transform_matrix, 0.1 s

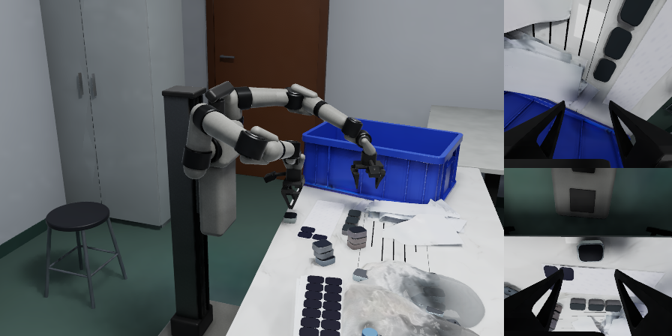R 303 65 81, 0 0 -100, -8 100 0, 82. L 552 214 121, 0 0 -100, -94 -35 0, 71. Base. Camera 746 -1684 871, -31 89 -34, 95 33 0
right matrix: -0.997 -0.076 0.000 0.303 -0.076 0.997 -0.002 0.065 0.000 -0.002 -1.000 0.081; gripper: 0.082
left matrix: 0.353 -0.936 0.001 0.552 -0.936 -0.353 0.003 0.214 -0.002 -0.002 -1.000 0.121; gripper: 0.071
base: 0.000 0.000 0.000

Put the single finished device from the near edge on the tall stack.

right matrix: -0.997 -0.076 0.007 0.303 -0.076 0.997 -0.002 0.065 -0.006 -0.003 -1.000 0.078; gripper: 0.083
left matrix: 0.353 -0.936 0.002 0.552 -0.936 -0.353 0.003 0.214 -0.002 -0.003 -1.000 0.121; gripper: 0.072
